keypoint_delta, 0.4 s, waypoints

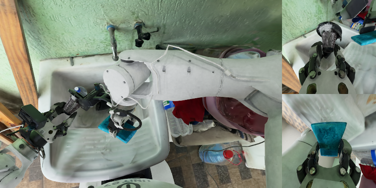R -21 604 66, -12 90 -41, 58 40 71, 65. L -193 606 125, 59 22 77, 80 -2 -60, 36. Camera 984, 8 95 30, 100 -8 0

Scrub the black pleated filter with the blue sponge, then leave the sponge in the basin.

R470452526507511532456483474 L534531459459464539515466492
